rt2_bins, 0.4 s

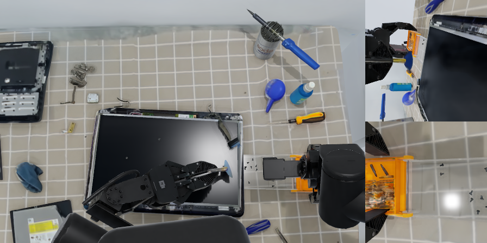R 249 -334 4, -1 -14 -99, 100 -4 0, 87. L 248 -78 131, 26 -83 -49, 95 31 -2, 8. Camera 135 -14 1109, 23 -1 -97, -3 -100 0

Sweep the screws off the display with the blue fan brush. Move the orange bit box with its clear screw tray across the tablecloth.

0 128 128 128 128 128 128 102 124 167 125 130 128 119 255
